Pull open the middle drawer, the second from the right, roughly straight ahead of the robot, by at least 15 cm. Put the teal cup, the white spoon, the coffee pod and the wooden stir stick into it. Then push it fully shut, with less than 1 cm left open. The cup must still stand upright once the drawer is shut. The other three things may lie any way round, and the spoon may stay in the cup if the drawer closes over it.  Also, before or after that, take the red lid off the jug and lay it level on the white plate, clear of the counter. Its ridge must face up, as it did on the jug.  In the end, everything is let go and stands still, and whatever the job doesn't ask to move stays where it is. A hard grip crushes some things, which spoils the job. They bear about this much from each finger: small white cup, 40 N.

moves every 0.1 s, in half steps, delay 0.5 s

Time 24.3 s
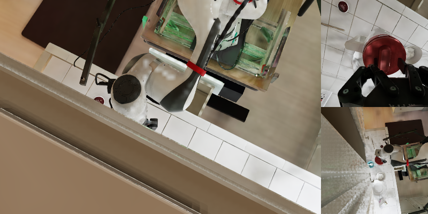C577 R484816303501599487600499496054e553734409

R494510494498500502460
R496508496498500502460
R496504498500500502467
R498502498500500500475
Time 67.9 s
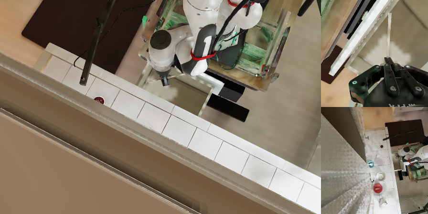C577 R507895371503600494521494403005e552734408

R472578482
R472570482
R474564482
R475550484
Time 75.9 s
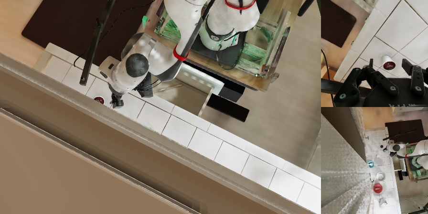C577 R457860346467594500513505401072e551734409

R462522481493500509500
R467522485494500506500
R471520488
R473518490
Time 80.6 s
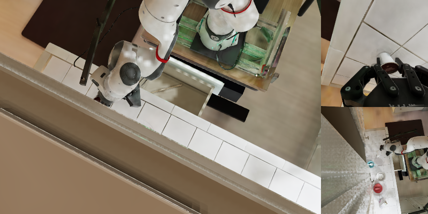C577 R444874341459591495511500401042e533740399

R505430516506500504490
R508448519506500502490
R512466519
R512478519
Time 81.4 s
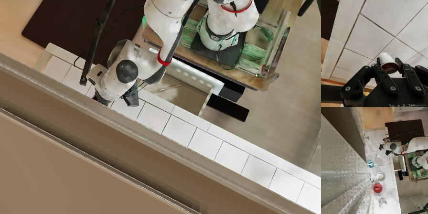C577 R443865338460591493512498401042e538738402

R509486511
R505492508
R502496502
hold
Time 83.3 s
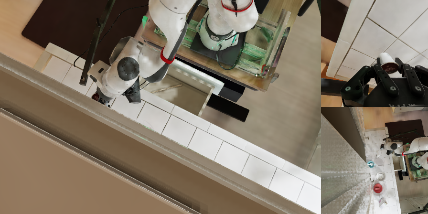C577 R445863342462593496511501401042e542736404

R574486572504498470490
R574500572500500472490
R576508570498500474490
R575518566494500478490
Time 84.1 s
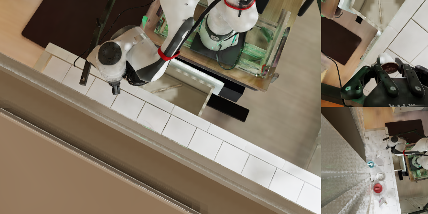C577 R464861360498600505512505401042e552734411

R561548541478502496490
R559552537478502498490
R559554533478502498490
R559554531478502498490
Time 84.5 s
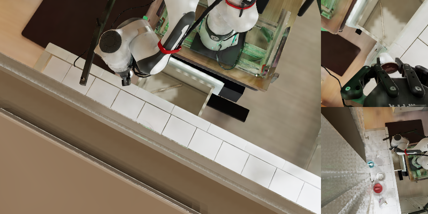C577 R474866367508600502513501401042e555733413

R559554529478502500490
R556556522484502503490
R555560516491504509490
R542552493509502517490
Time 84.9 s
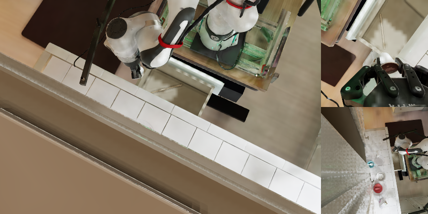C577 R483875374515599492512490401042e556733416

R530544474526502526490
R515550459532502530490
R508560453532502530490
R503578466522504520490
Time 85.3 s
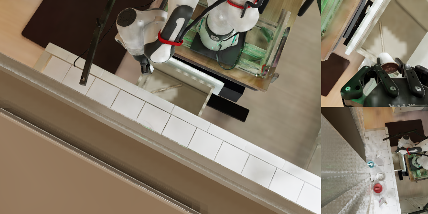C577 R493883378517597482511480403042e555733416

R497592482511506511490
R491602493502506504490
R486602497500506502490
R483580493
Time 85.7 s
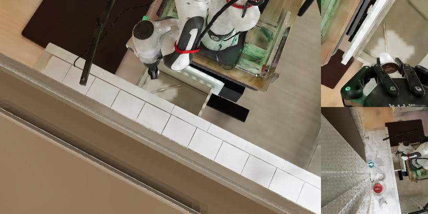C577 R498891375507600493513492401042e553733412

R483572489
R481562489
R481554489
R483548491
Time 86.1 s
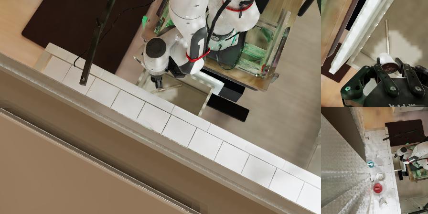C577 R500902373501600500514500401042e541737402

R483536491
R485530491
R485524491
R485522491
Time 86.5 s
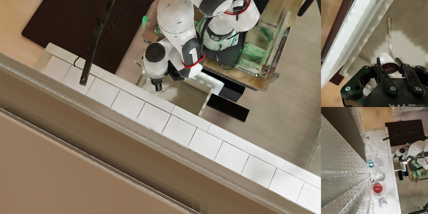C577 R500913373502600501513500401042e529744393

R485522491
R485524491
R485524493
R487518493
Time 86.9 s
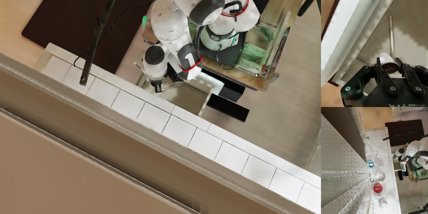C577 R500917373502600501513500401042e524748390

R487512493
R487506493
R487504493
R487504493
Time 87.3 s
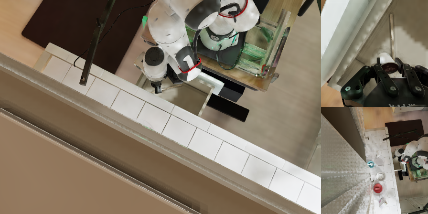C577 R500920373502600501513500401042e521751388

R487504493
R489504493
R494504494
R496504496
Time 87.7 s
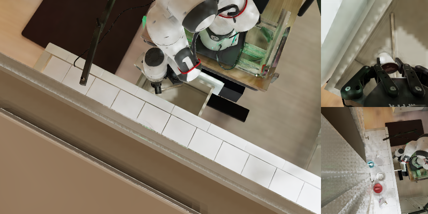C577 R500921373502600501513500401042e519752387

R498504498
R498504498
R498504498
R500504498
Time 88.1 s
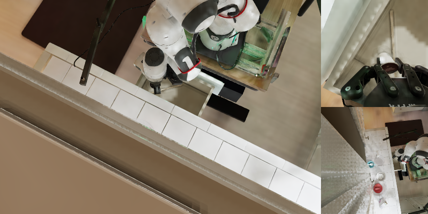C577 R499921372501600500512500401042e519753387

hold
hold
hold
hold
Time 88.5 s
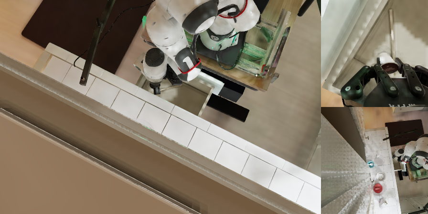C577 R498921372500600500511500401042e519753386

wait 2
R500504500500500500516
R500504500500500500516
R500504500500500500516
R502502500500500500510
hold
R502494502
R502492502
R502492502
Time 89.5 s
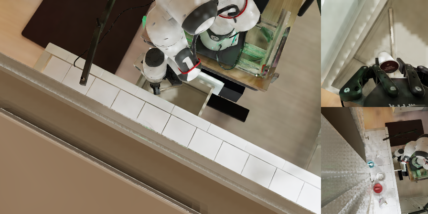C577 R498922372500600500511500401056e519753386

R502492502
R502492502
R502492502
R502468502
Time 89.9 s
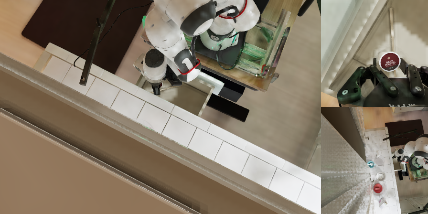C577 R498923372500600500512500401058e519754386

R502444502
R502420504
R506402506
R506390506
R509386507
R511384509502502496500
R513386513500504494500
R515386515497508488474
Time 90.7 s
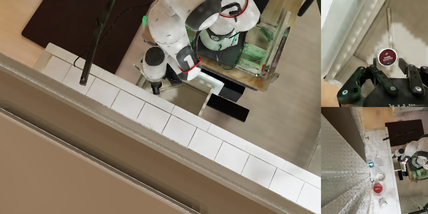C577 R497917371499600499512499401058e523749389

R516388521495508484474
R516390519492512479476
R518390519490516477486
R520398496488522481495
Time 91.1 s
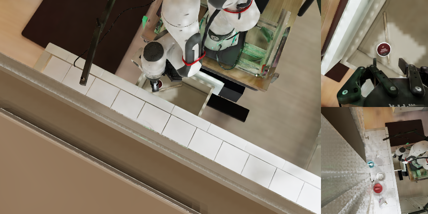C577 R497901371500600500510500400058e541738402

R522406472487526489500
R526424446488528497500
R531440429490530503500
R538452417493530507500
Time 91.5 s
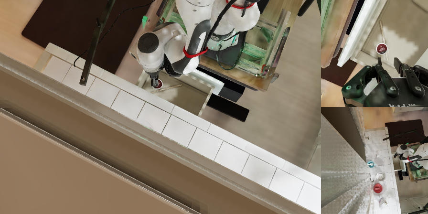C577 R499888372507600498503498400034e555733412

R541460414493530509500
R539464415493530511500
R533464415491530513500
R531466415491530515500
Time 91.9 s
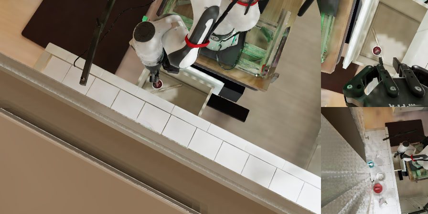C577 R501876368510599491490492401031e568733422

R531466415491530515500
R531466415493530515500
R531466413493532515500e541508485
R529464409491532513500
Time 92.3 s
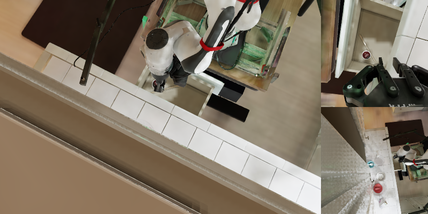C577 R507870356504599486476488404031e575734425

R527462408491532513500
R521462408491530513500
R517464408493530513500
R517464408493532513500
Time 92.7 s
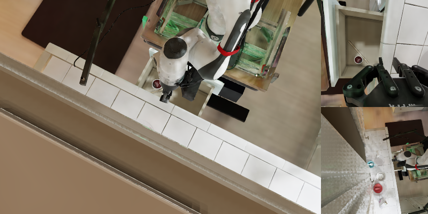C577 R511865343494598483463482409031e580735425

R515466407495532512500
R512468405495534512500
R510470401495534510500
R506472399495538508500
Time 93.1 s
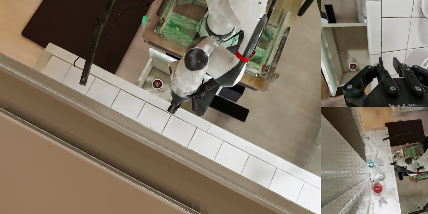C577 R517860331485597480451475416031e585736424

R502476396494540506500
R498480394496542502500
R493484392496546498500
R483486391496550496500
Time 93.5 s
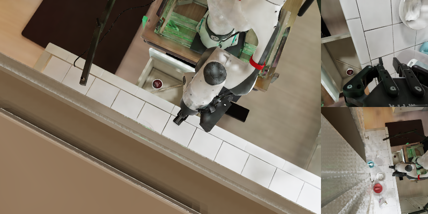C577 R521855318474594480440468427031e590737418

R477488389496552494500e469514388
R467492390495554490500
R461492393495554488500
R452492399495554486500
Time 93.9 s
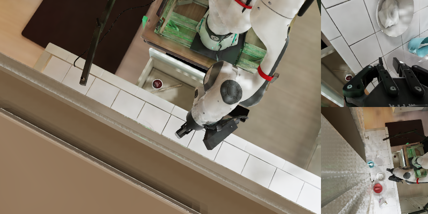C577 R521851304462591482428459444031e594740407

R446492404495554486500e477548383
R441494408495554484500e487560381
R437498413495554484500
R431506417495554486500
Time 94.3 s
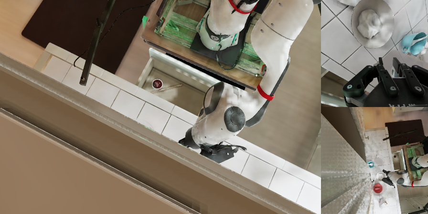C577 R517851293459591490417458463031e593742395

R432512421497550486500e484590379
R449508434497536490500e492580402
R453504436497530490500
R461504439495524492500
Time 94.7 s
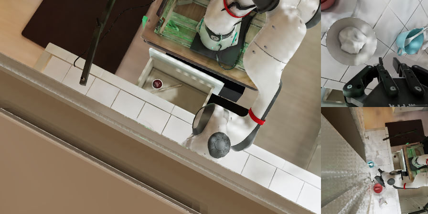C577 R509852283464593498408464489031e589747379

R465502441495524490500
R467498444493520491500e475558442
R478492450493514491500e484552453
R480488451493510493500
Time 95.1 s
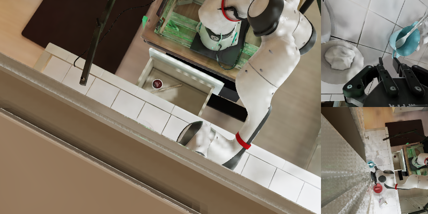C577 R499855277470595505406469512032e587756366

R482488455495506492500
R483486457495506492500
R481486459495508492500e481540467
R481486457493508493500e481540467
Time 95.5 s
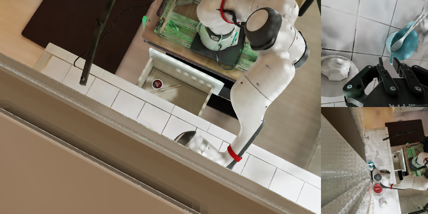C577 R493857274473596509407472524032e585763358

R481486457493508493500
R485486459496504494500
R491484463496500494500
R495480464496500494500e489520485
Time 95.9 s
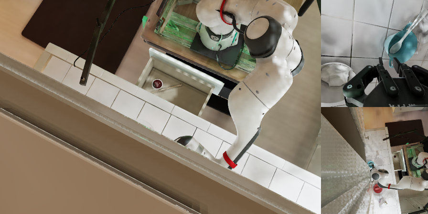C577 R491859273475596510408474530032e584769354

R499478466494498494500e491514489
R499478466494498494500
R499480468494496496500
R500482474496496496500
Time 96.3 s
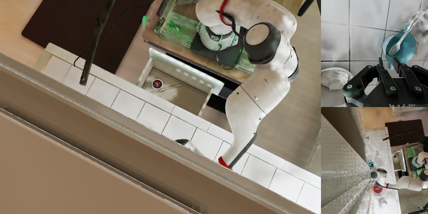C577 R488860272477597511409475534032e584772351

R499486482498496496500
R497492490
R498498496
hold
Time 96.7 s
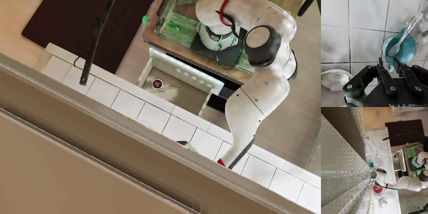C577 R488859270478597510410475535032e583774350

hold
hold
hold
hold
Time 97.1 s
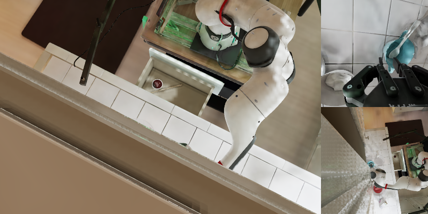C577 R488857267479597508409477534032e582775349

hold
hold
hold
hold
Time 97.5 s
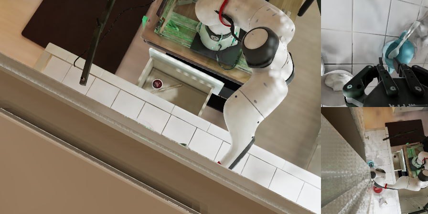C577 R488857267479597509409477534032e582775349

hold
R500516500
R496532502
R490546503
R480558504e507538481
R474558502e506544479
R470556502
R470538502498498506500
R474520500498498506500
R480506498496498506500
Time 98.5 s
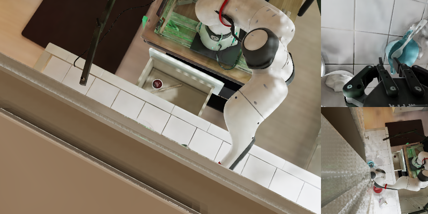C577 R489861267481598509408479534032e582776349

R484500497496498504500
R484498497496498504468
R486498499496500504468
R488498501496500502470
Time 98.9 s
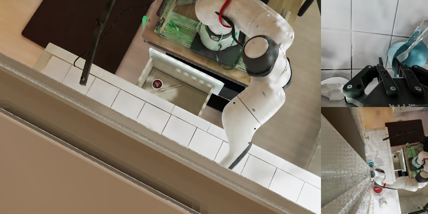C577 R488868268481598510408479534032e582781346

R492500503498500502480
R496500502500500500489
R500502502500500500492
R502504502500500500492
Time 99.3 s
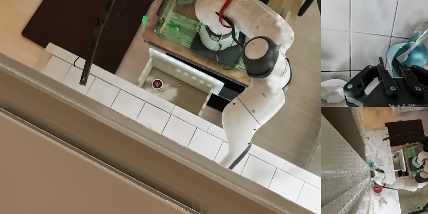C577 R487869267480598509408478533024e583782346

R502504502500500500493
R502504502
R502504502
R504504502
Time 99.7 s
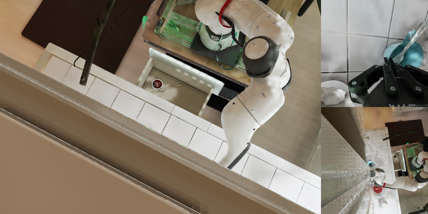C577 R485868267479597508409477534007e583782346

R504504502
R502480502
R502458502
R502438502
R506424502e507486507
R510434503e507488507
R512450501
R510468499
R508480499
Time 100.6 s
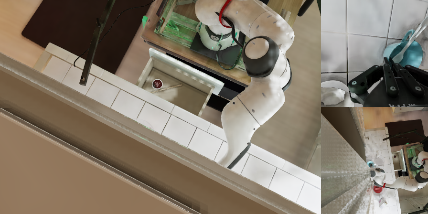C577 R485867267478597508409477534007e583781346

R506480500
R504482498
R504484498
R502490498
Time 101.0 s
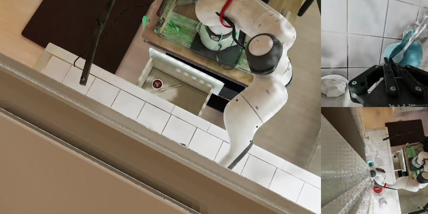C577 R485861268477597507409477534007e584780347

hold
hold
hold
hold
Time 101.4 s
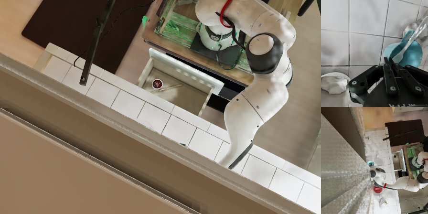C577 R485859268479597508409477534007e584780347

hold
hold
hold
hold
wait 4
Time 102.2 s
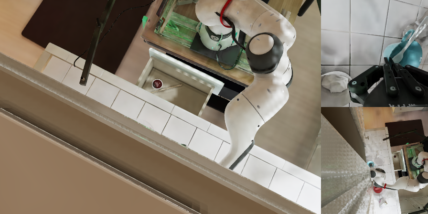C577 R486858268479597508408477533007e584780347

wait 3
R522492500500486498493
R542480501500474498493
R568468503500458498493
R587460509498448500493
R592454517498444500493
R590456525496442500493
R583460532496440500493
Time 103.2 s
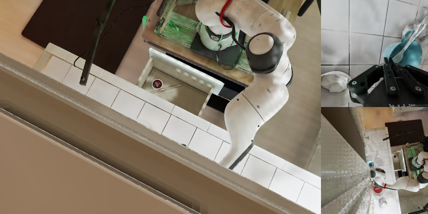C577 R486858268478597508408477532007e585779348

R575466536496440500493
R569470541498440500493e556446580
R568472543498440500493e551448582
R562474547498440500493
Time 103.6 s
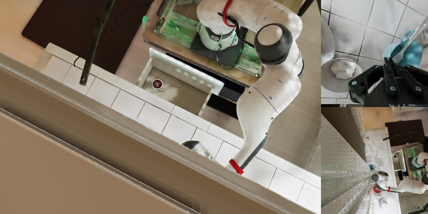C577 R498852266478597504403477511007e591774353

R558476550496440500493
R554480554496438500493
R551484558496438500493
R547490562498440500493
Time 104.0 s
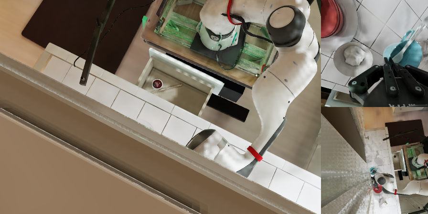C577 R510846269478598498404478483007e599767363

R543492567498440498493
R538496571498440498493
R532500574496438500493
R524504580496438500493
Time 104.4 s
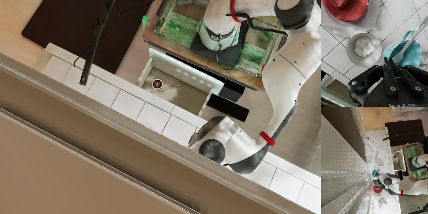C577 R519841274479598491412478457007e605760373

R521510585496438500493
R513514591498440500493
R507518594498440502493
R500520598496442502493
